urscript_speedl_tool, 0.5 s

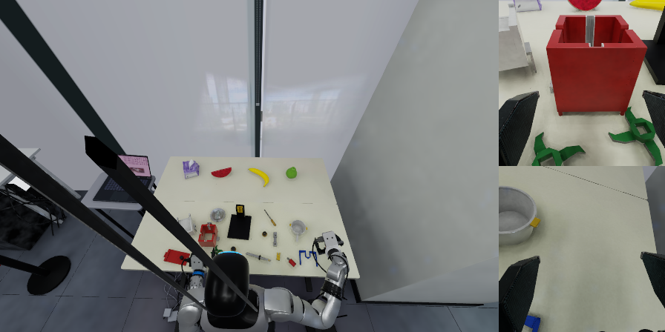R 338 904 346, 2 52 85, 96 -25 13, 82. L -243 953 311, 4 18 98, 100 0 -4, 82. Camera 1005, -2 74 67, 100 3 0

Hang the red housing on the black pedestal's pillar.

speedl(in_tool([0.000, 0.000, 0.000, 0.00, 0.00, 0.00]), a=5) # right
rq_move(0) # right
speedl(in_tool([-0.002, 0.001, 0.074, 0.02, 0.01, 0.00]), a=5) # left
rq_move(0) # left
